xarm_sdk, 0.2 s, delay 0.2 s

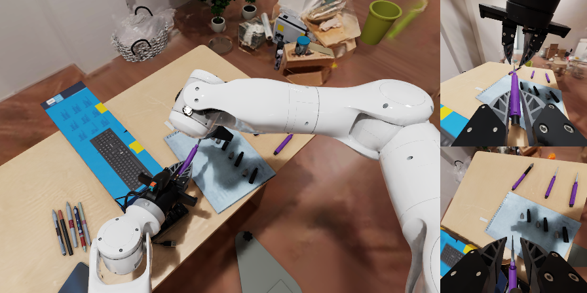R 503 -229 154, 33 -24 -91, -88 -42 -20, 27. L 467 -147 130, 41 -87 -28, -91 -42 0, 14. Camera 155 2 763, 40 -34 -85, -64 -77 0
right.set_servo_cartesian([503.0, -228.8, 154.0, -167.5, -20.7, -68.9])
right.set_gripper_position(278)
left.set_servo_cartesian([467.2, -147.1, 130.5, -179.2, -73.8, -65.7])
left.set_gripper_position(143)

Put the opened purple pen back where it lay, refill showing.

right.set_servo_cartesian([480.8, -178.0, 145.3, -167.4, -20.9, -68.2])
right.set_gripper_position(285)
left.set_servo_cartesian([467.0, -147.2, 130.4, -179.0, -73.8, -66.0])
left.set_gripper_position(0)
